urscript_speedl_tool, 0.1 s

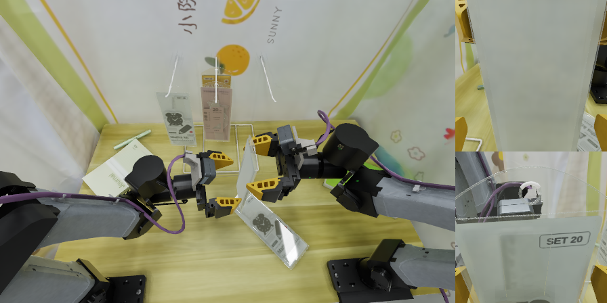R 60 376 219, -100 2 -1, -1 3 100, 84. L 26 443 218, 99 1 16, 16 0 -99, 92. Camera 620, 3 83 56, 100 -3 0

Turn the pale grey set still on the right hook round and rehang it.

speedl(in_tool([0.000, 0.000, 0.000, 0.00, 0.00, 0.00]), a=5) # right
rq_move(75) # right
speedl(in_tool([0.035, -0.028, -0.132, 0.27, 0.04, 0.01]), a=5) # left
rq_move(0) # left
